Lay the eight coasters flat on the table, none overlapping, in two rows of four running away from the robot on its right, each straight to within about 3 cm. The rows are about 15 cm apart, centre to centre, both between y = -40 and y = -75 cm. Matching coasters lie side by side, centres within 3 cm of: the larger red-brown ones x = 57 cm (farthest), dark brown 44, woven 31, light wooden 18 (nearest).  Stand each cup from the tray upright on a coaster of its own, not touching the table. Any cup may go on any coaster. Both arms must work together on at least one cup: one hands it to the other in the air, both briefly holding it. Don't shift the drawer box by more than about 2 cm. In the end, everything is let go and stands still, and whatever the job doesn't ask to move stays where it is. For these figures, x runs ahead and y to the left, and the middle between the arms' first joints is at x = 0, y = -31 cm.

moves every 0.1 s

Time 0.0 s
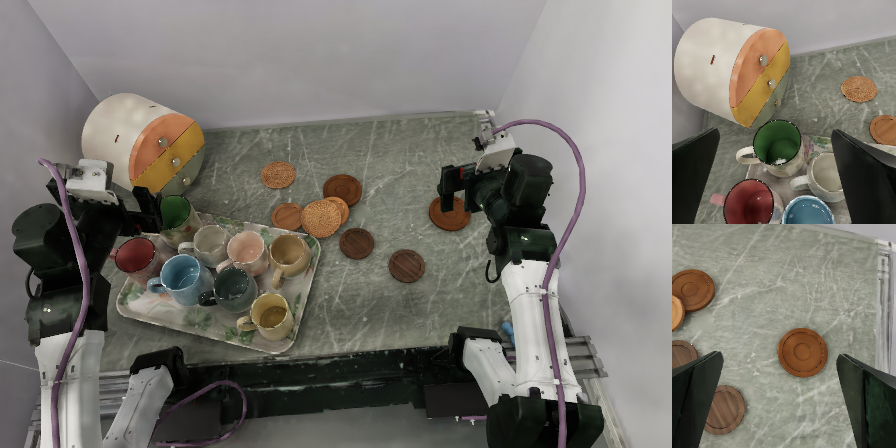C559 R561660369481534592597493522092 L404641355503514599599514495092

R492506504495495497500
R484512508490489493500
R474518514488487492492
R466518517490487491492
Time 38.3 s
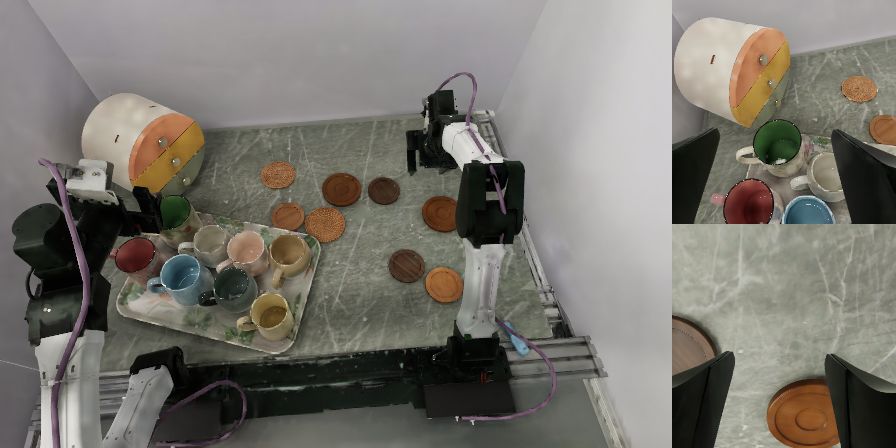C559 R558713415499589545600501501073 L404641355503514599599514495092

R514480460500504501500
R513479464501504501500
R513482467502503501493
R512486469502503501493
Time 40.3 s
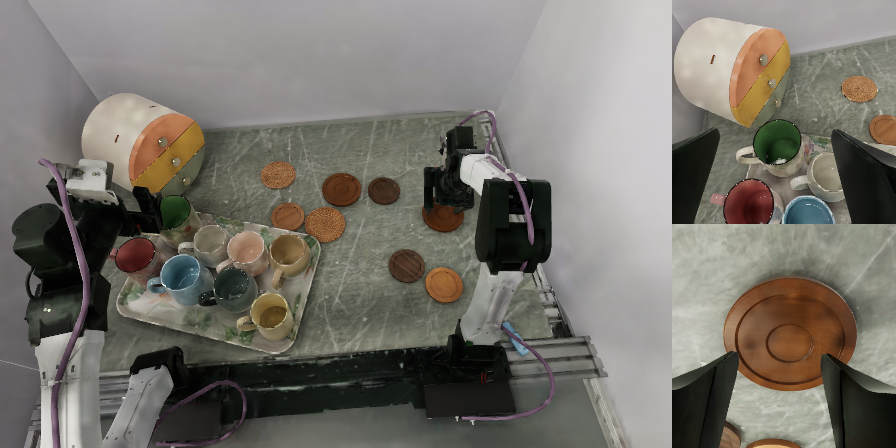C559 R566719389501594535600501494067 L404641355503514599599514495092

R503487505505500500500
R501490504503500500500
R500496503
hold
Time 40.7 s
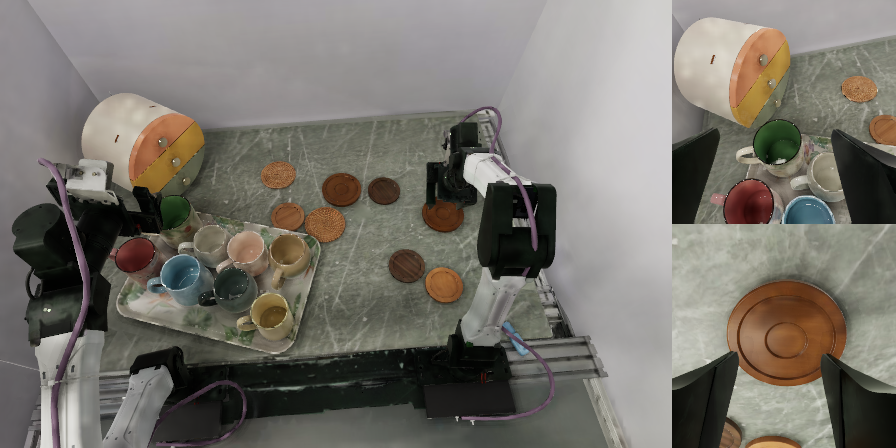C559 R567716390501592539600502494067 L404641355503514599599514495092

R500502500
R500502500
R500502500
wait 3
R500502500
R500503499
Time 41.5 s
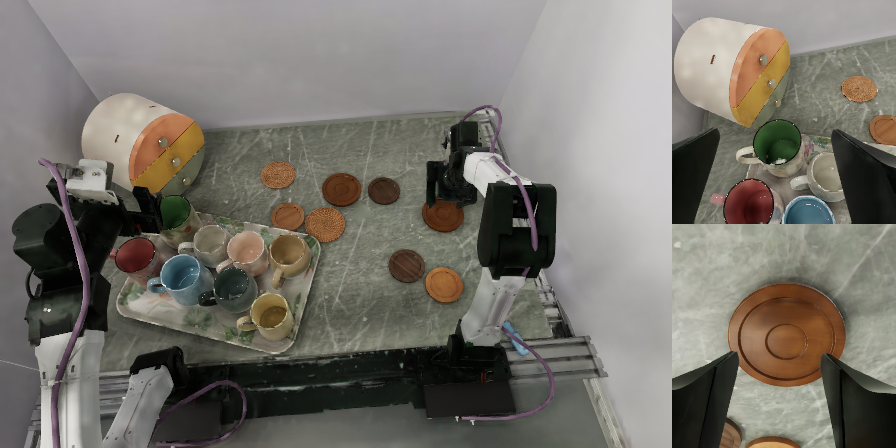C559 R567715391501592540600502494067 L404641355503514599599514495092

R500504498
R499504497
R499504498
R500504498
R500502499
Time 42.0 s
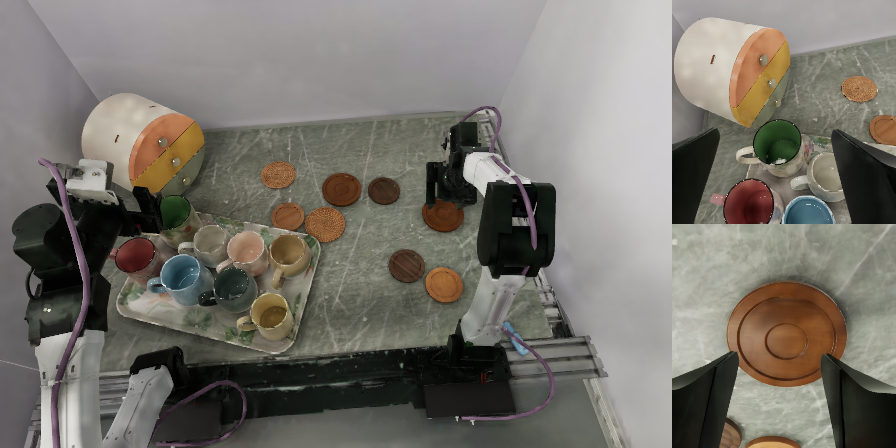C559 R567716390501592539600502494067 L404641355503514599599514495092

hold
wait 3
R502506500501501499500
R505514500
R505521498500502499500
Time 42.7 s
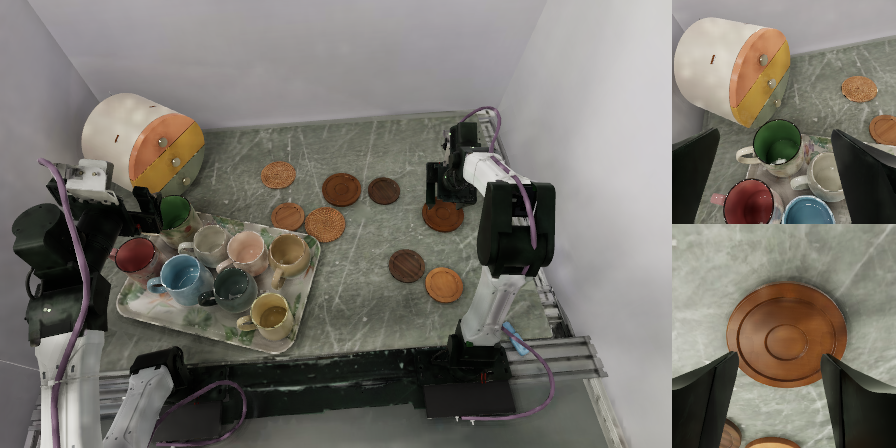C559 R567717391501592539600502494067 L404641355503514599599514495092

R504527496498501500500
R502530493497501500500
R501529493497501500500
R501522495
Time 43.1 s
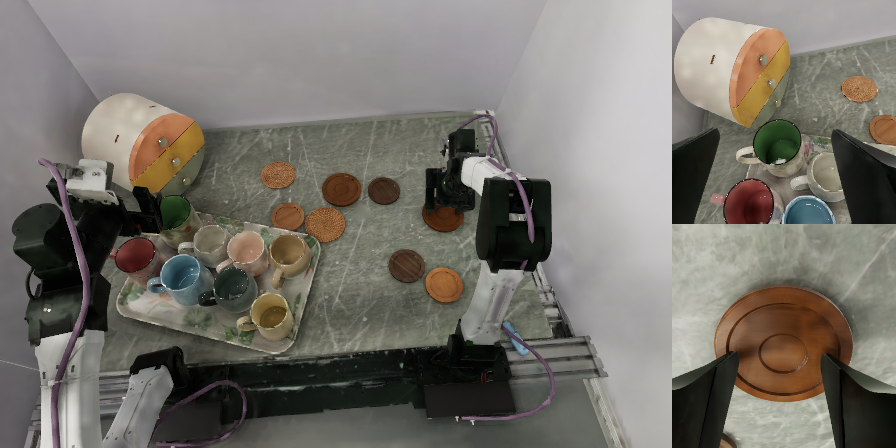C559 R567722390501593537600501493066 L404641355503514599599514495092

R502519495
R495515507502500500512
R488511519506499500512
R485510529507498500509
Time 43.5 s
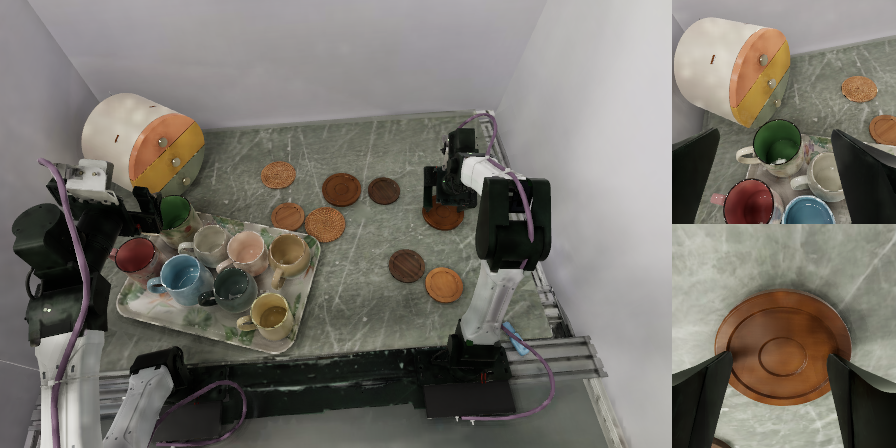C559 R567722393502592540600501494077 L404641355503514599599514495092

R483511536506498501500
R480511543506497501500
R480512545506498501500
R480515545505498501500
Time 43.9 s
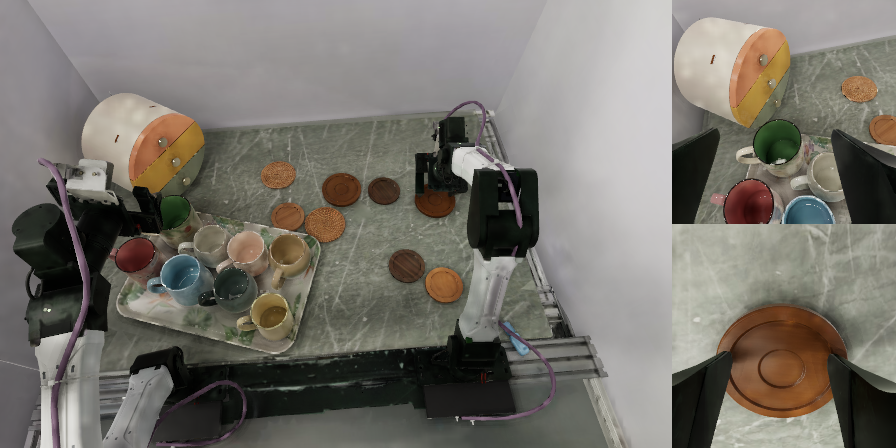C559 R563721406501588547600501497077 L404641355503514599599514495092

R480517544504498501500
R480518544504497501500
R480520541503497501500
R480518534501497501500
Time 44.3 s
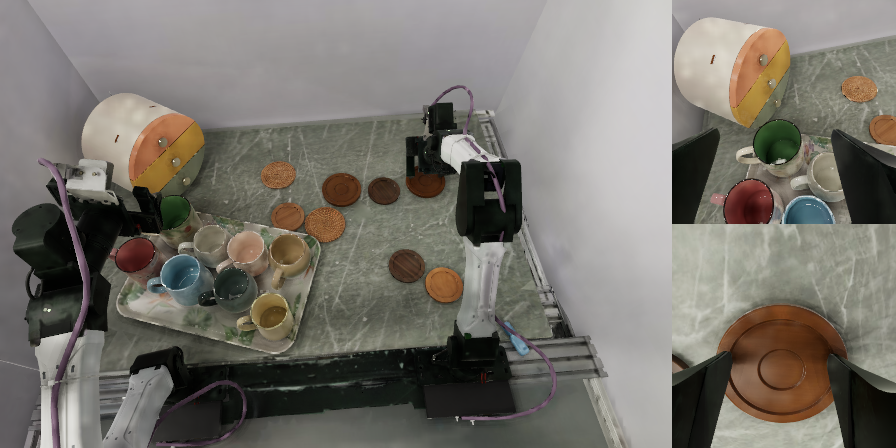C559 R559721422499584554600501501077 L404641355503514599599514495092

R482519528500498501500
R483519519498498501500
R487520506496499501500
R488520502496499501500
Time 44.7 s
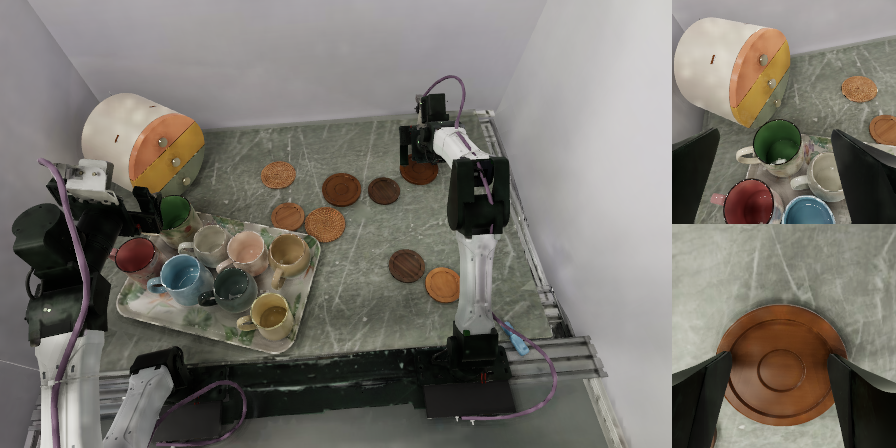C559 R556721432498581558600501503077 L404641355503514599599514495092

R488520500495499501500
R488520503496499501500
R488520503496499501500
R488521501495499501500
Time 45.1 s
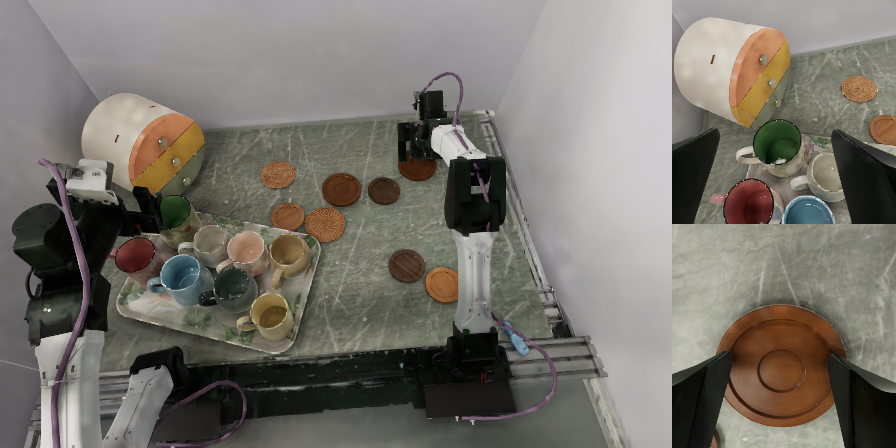C559 R555721435497580559600501503077 L404641355503514599599514495092

R489523500495499501500
R488523500495499501500
R488523499495498501500
R489523496495499501500
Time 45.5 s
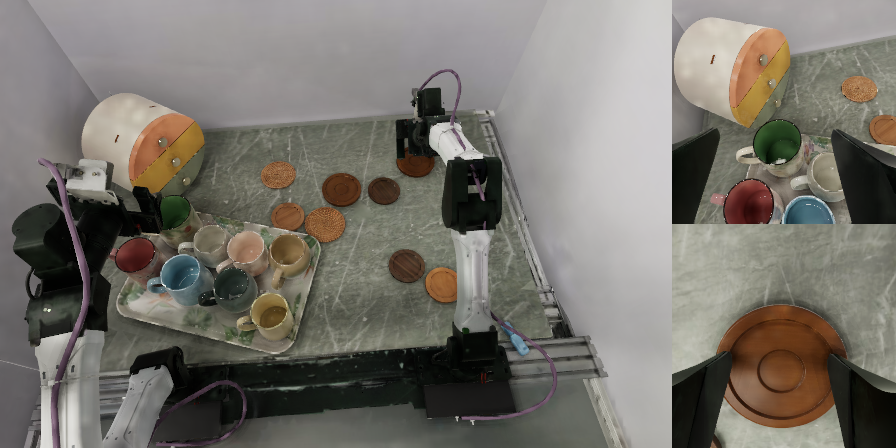C559 R554721439497580560600501504077 L404641355503514599599514495092

R490523493494499501500
R490523490494499501500
R490523490494499501500
R490524490494499501500
R500500500500500500500
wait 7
R500488500499499500500
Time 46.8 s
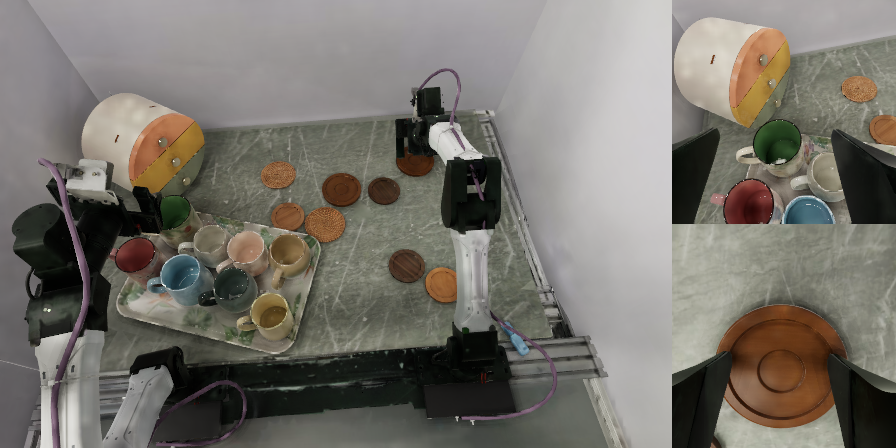C559 R554721439497580560600501504078 L404641355503514599599514495092

R500476499498498500500
R497461488497496500500
R495447477498495499500
R493449465498495499500
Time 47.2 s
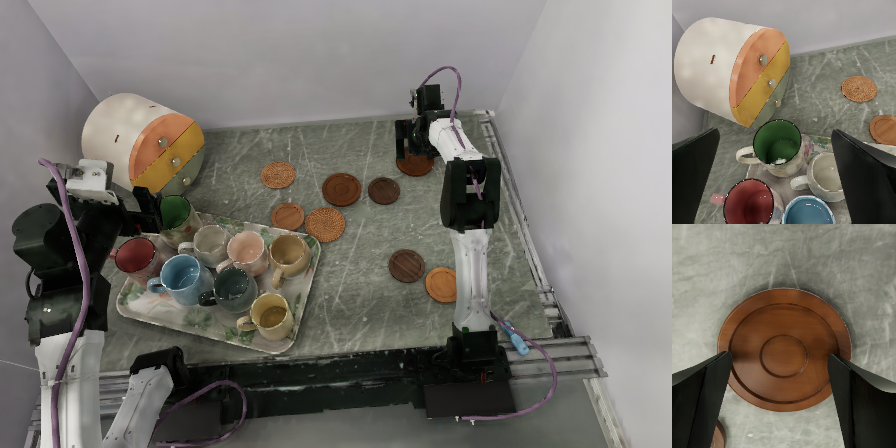C559 R553720435496585553600501506078 L404641355503514599599514495092

R492445458501494499500
R491445465504495499500
R491451468506495499491
R491459470507495499491
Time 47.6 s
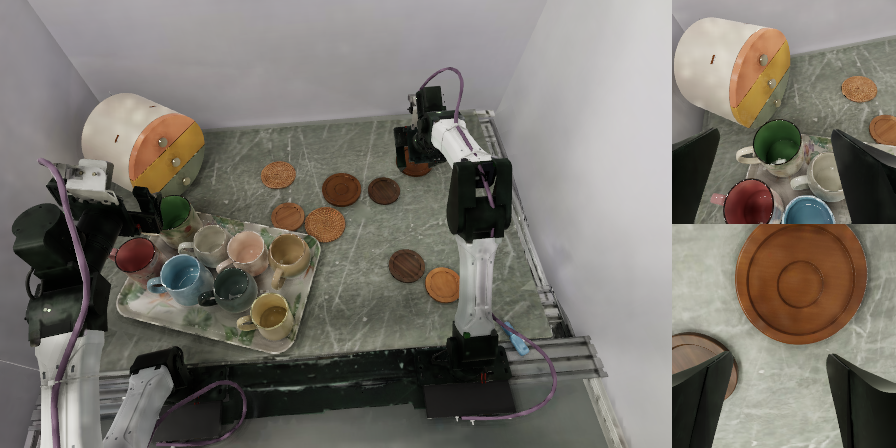C559 R551714421494588547599501510073 L404641355503514599599514495092

R492469467506495499493
R491470467507495499494
R491467471509495500495
R490466470510495500500
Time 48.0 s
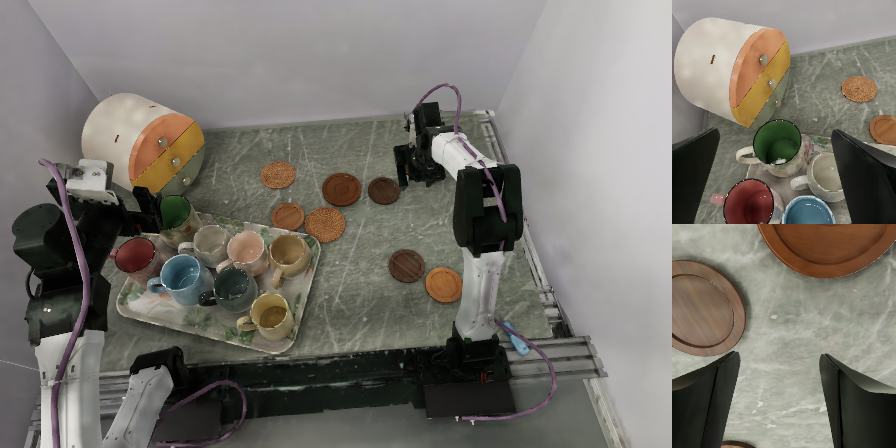C559 R549715405493591541599501514064 L404641355503514599599514495092

R493466482511496500500
R492468482511496500495
R492472480510496500495
R491476469508496500500
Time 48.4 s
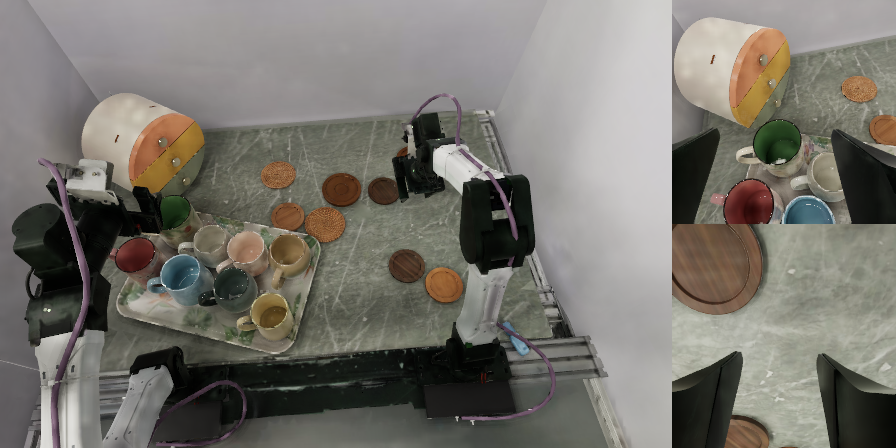C559 R547713395492591540598501517060 L404641355503514599599514495092

R492475477508496500500
R492474479509496500495
R492476478509497500495
R492481467507496500500
